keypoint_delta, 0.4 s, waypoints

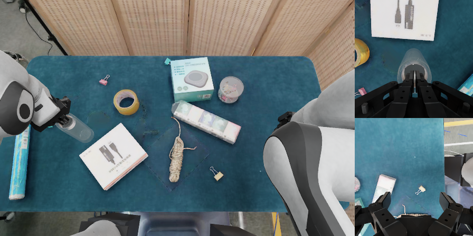R 265 538 119, 1 100 -3, -12 -3 -99, 85. L -385 646 246, -1 100 -1, -69 -1 -72, 3. Camera 840, 0 93 36, 100 0 0

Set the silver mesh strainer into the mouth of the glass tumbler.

L500499500492500491510500511
